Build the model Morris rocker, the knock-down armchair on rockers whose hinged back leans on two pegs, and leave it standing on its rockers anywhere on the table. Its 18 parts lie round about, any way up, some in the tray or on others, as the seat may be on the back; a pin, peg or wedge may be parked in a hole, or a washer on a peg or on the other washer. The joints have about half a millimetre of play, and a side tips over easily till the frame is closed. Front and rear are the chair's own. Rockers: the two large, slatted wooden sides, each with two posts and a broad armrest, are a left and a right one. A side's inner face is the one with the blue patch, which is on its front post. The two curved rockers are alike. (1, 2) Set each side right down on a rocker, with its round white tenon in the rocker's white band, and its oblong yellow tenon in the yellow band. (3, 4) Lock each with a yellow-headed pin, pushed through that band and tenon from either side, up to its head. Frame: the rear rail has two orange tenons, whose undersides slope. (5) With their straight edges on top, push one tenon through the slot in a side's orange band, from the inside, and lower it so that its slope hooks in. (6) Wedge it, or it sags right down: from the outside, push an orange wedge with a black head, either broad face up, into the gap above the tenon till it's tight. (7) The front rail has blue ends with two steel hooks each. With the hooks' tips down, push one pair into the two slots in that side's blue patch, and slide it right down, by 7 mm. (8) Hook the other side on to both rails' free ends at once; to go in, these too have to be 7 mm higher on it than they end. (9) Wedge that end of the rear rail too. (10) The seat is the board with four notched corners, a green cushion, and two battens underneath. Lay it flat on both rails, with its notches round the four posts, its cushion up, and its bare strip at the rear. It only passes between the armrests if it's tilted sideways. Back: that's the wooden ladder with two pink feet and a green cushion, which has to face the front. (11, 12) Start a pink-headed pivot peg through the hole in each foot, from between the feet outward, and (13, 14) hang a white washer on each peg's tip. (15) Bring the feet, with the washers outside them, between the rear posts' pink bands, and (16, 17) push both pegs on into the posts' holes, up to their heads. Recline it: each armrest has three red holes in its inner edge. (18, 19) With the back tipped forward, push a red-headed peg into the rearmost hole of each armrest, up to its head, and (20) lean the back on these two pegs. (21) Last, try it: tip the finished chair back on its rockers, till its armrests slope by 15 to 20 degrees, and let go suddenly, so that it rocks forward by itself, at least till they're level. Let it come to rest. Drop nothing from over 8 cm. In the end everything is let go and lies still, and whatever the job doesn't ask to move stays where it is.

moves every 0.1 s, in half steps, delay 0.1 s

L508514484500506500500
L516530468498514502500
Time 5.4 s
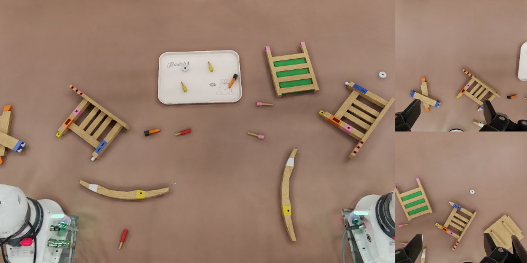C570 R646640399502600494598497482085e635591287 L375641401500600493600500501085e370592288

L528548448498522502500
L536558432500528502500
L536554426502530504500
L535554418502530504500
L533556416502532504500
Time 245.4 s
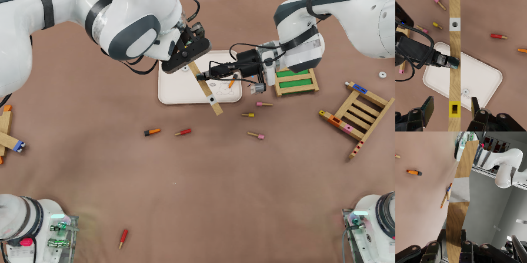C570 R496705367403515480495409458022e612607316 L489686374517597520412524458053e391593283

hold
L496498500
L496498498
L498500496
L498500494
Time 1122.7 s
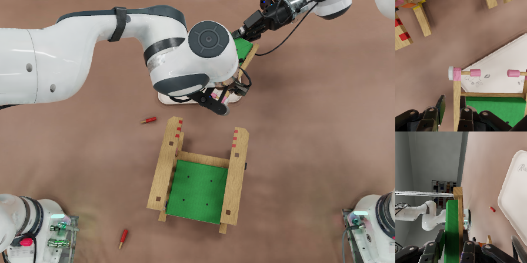C570 R523702398411517457511598517027e626625336 L518699356517595525416501555021e401600295

L494498496
L496500496
L498502498
hold
hold
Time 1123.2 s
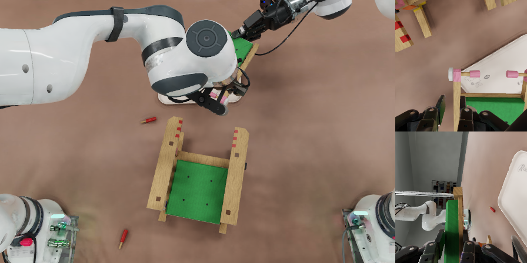C570 R523702398411517457511598517027e626625336 L517699355517595525416501555021e401600294

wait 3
L502502496498492498500
L500502490496484496500
L500504480494470492500
L498506470492458490500
L498506462490452490500
L498506456490448488500
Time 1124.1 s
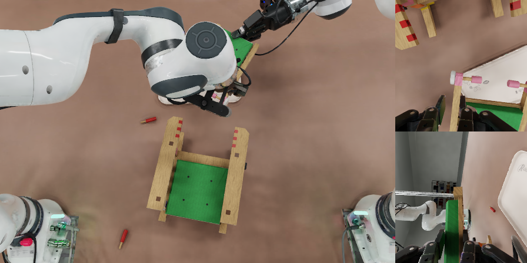C570 R523702398411517457511598517027e626625336 L516700352517596523409506541021e400599293

L498506454490446488500
L496506456490444488500
L496506458490444488500
L494506462492444488500
L494504464492444488500
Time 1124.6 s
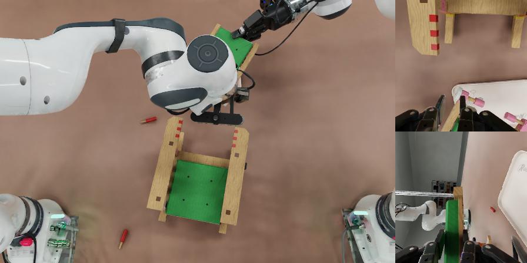C570 R523702398411517457511598517027e626625336 L516701344515596521401514508021e400598291

L494504464492444488500
L494504464492444488500
L494504464492442488500
L494506464492442488500
L494506464492444488500
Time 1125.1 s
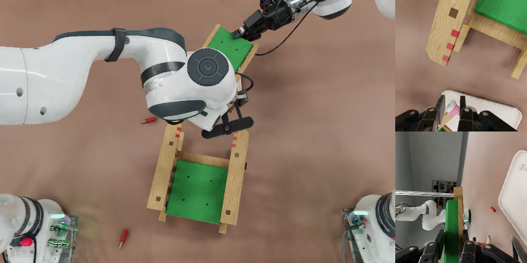C570 R523702398411517457511598517027e626625336 L514703338514597521406519474021e399597288

L494504464492444488500
L494504466492444488500
L494504466494442488479
L494504466494442488479
L494504464494444488479
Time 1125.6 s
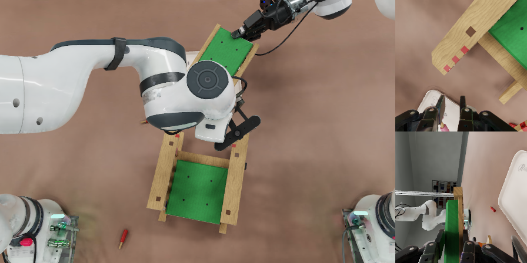C570 R523702398411517457511598517027e626625336 L513704331513597520421522442008e398596285

L492504466494444488492
L492504466494444488500
L492502466494444488500
L492502466494444488500
L492502466494442488500
